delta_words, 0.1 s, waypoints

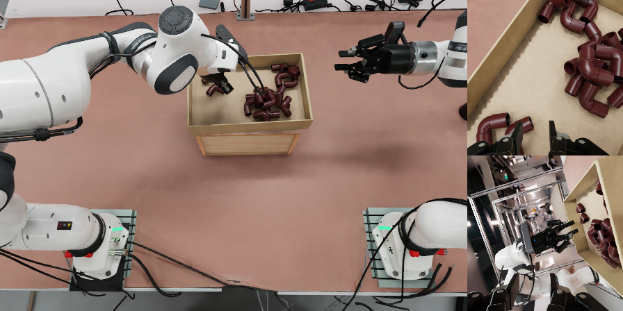R 276 641 482, -100 1 0, 1 96 -30, 40. L -47 765 490, 22 96 19, 58 2 -81, 35. Camera 1047, -2 95 32, 100 2 0

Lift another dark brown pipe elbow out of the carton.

R left 1 down 1 away 1 tipnear 19 open 1 L right 39 up 20 near 37 tipaway 6 cw 12 tipright 2 close 1
